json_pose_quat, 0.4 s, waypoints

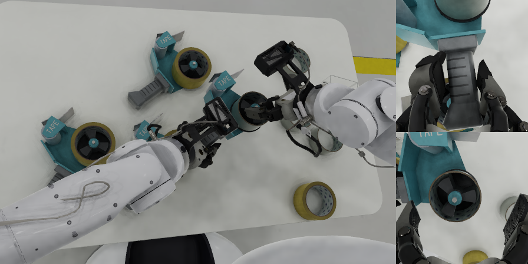R 403 -123 192, 40 25 -88, 54 -84 1, 108. L 334 -13 126, 41 -67 -61, -86 -52 0, 36. Camera 161 205 848, 24 -25 -94, -6 -97 24
{"right": {"position": [0.403, -0.123, 0.192], "rotation": [0.064, -0.930, -0.276, -0.234], "gripper": 0.108}, "left": {"position": [0.334, -0.013, 0.126], "rotation": [0.214, 0.782, -0.442, 0.383], "gripper": 0.036}}

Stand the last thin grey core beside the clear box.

{"right": {"position": [0.392, -0.113, 0.144], "rotation": [0.065, -0.930, -0.278, -0.234]}, "left": {"rotation": [0.214, 0.782, -0.442, 0.384], "gripper": 0.000}}
